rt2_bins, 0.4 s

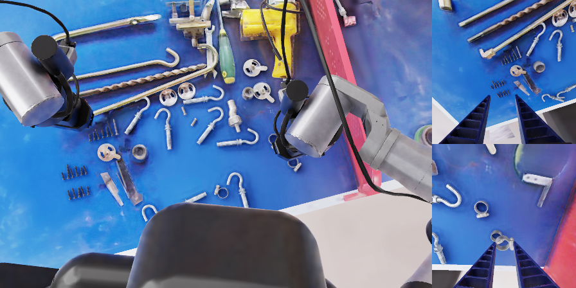R 305 -177 54, 0 0 -100, 40 -92 0, 29. L 300 275 170, 0 0 -100, -9 -100 0, 40. Camera 134 -13 1162, 15 1 -99, 8 -100 0

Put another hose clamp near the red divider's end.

0 140 127 117 128 128 128 255 128 128 128 128 128 128 156
